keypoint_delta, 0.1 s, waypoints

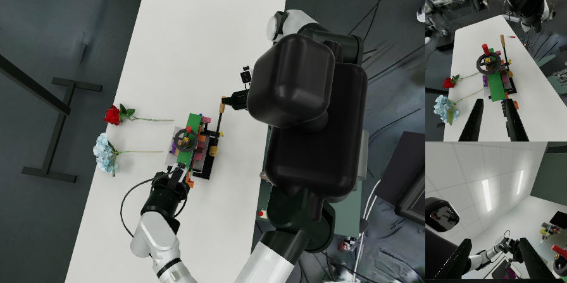R 78 845 332, -68 -70 -23, -73 68 9, 79. L -117 915 96, 20 68 70, 89 17 -41, 36. Camera 1250, 0 97 22, 100 0 0

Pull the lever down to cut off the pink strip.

R500499500503498500496504500 L498500492504501498496500502
